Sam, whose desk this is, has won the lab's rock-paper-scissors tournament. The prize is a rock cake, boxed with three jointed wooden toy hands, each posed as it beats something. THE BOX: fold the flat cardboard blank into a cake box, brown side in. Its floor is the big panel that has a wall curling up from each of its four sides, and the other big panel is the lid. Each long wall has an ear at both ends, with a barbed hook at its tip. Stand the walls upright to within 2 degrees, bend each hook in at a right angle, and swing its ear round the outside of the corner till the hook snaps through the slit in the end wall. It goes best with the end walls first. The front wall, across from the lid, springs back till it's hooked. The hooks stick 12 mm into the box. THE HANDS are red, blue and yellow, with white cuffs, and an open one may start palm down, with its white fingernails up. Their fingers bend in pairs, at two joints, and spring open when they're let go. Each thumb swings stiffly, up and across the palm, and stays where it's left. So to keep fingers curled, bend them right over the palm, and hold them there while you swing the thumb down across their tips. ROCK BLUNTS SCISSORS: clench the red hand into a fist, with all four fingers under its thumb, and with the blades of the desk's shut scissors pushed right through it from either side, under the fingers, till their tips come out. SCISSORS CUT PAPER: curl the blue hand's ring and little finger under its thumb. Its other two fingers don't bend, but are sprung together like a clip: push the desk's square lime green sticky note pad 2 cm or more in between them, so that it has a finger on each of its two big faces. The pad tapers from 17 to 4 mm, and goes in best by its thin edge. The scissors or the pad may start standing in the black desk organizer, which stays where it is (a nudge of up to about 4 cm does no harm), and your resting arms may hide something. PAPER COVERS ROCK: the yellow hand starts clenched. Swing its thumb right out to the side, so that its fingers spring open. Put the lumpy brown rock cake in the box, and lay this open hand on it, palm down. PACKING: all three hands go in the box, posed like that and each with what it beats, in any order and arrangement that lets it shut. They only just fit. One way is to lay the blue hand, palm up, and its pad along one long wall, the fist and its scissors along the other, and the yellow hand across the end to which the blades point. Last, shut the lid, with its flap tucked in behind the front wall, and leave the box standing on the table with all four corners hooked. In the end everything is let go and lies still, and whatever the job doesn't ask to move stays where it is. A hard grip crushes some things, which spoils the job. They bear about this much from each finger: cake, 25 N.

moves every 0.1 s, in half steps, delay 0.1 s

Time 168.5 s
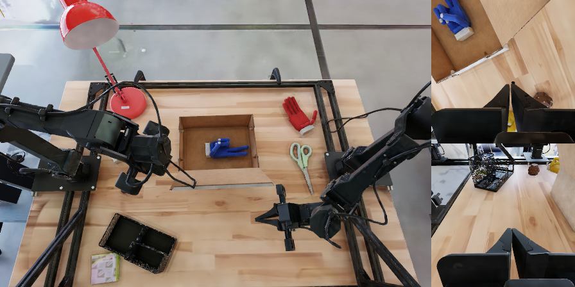C566 R532684270410544494495503600000 L457665305519597515457522413000

L491498500
hold
hold
hold
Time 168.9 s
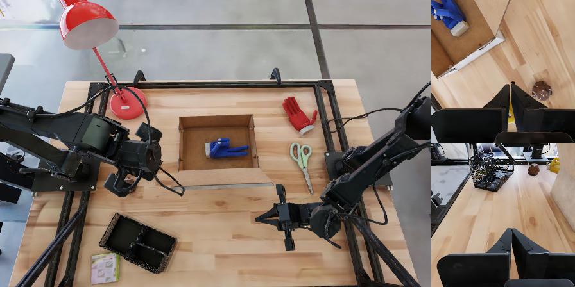C566 R532684270410544494495503600000 L453664304518597517453523415000

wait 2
L499504488499506502500
L496514456496526509500
L489530414490550517500
L475544376487574525500
L455552354484590530500
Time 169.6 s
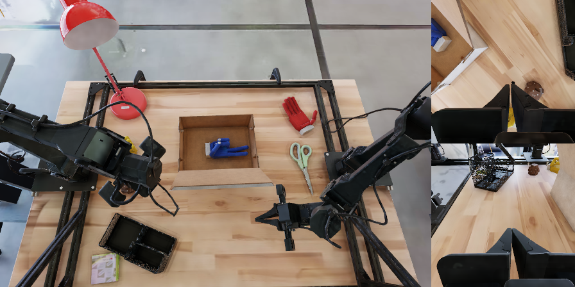C566 R532684270410544494495503600000 L452668293513599509433516428000

L430556345482598534500
L407556348483600538500
L389552363483598536500
L381546384482590534500
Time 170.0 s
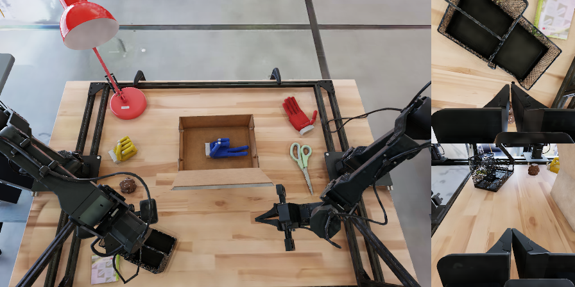C566 R532684270410544494495503600000 L437679264490599496402489486000

L387536411484576530500
L408528441489558524500
L442516467493534515500
L477506487498512505500
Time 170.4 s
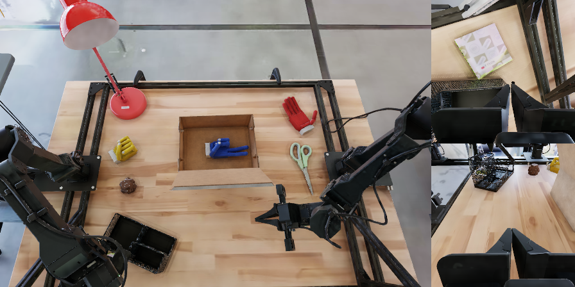C566 R532684270410544494495503600000 L418686248469595497410472534000

L495502498
hold
hold
hold
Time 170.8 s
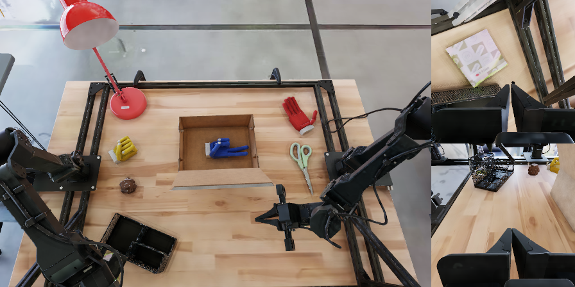C566 R532684270410544494495503600000 L416686247467594497412471537000

hold
R501498503497500501500
R505492513494504499500
R511482525488506497500
R517476539483508494500
R523474550479512493500
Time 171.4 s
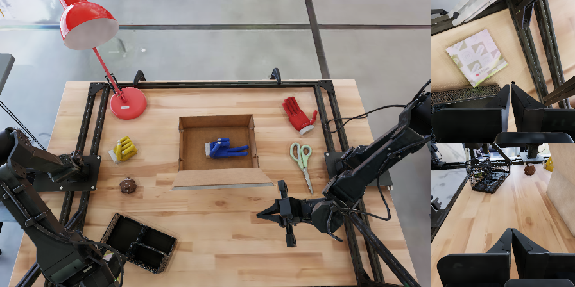C566 R533682273411545495498508600000 L416686247467594497412471537000

R533474557476514491500
R540476562474516490500
R547482565472516489500
R552488563470518489500
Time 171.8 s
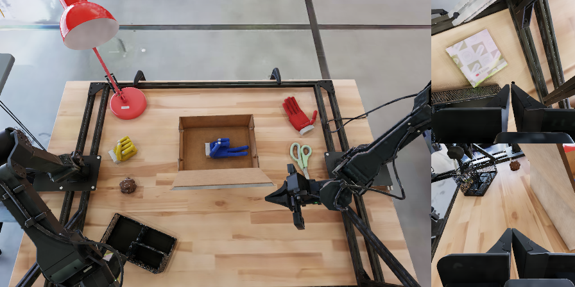C566 R540677285413549495509525596000 L416686247467594497412471537000

R556496561469518490500
R556504556471518491500
R553508548473518492500
R550512540476516491500
